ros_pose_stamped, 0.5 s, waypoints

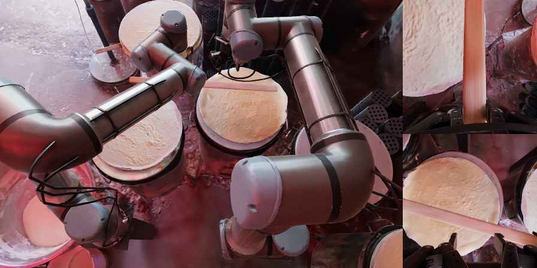R 540 -105 1033, 0 0 -100, -27 96 0, 62. L 541 76 927, -1 0 -100, 100 1 -1, 35. Camera -31 -34 1775, 39 1 -92, 6 -100 1
right_pose: {position: {x: 0.5404, y: -0.1053, z: 1.0326}, orientation: {x: -0.136, y: 0.991, z: 0.002, w: 0.001}}
right_gripper: {position: 0.0622}
left_pose: {position: {x: 0.5414, y: 0.0760, z: 0.9274}, orientation: {x: -0.705, y: -0.709, z: 0.001, w: 0.004}}
left_gripper: {position: 0.0350}

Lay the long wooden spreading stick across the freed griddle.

right_pose: {position: {x: 0.5429, y: -0.1073, z: 0.9826}, orientation: {x: -0.444, y: 0.896, z: 0.002, w: 0.001}}
left_pose: {position: {x: 0.5416, y: 0.0764, z: 0.9271}, orientation: {x: -0.705, y: -0.709, z: 0.001, w: 0.004}}
left_gripper: {position: 0.0000}
